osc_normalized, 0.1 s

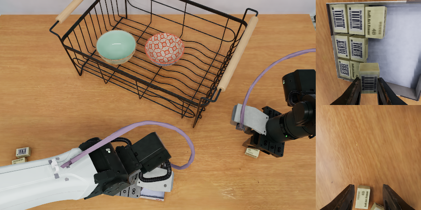R 272 -236 66, 17 37 -91, 95 -30 6, 33. L 198 47 51, 33 -9 -94, -93 12 -33, 19. Camera 0 -9 721, 49 0 -87, 0 -100 0

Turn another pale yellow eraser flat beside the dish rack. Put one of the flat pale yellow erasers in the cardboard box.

[-0.003, 0.003, -0.034, -0.117, 0.036, -0.045, 0.12, 0.000, 0.000, 0.000, 0.000, 0.000, 0.000, 0.74]
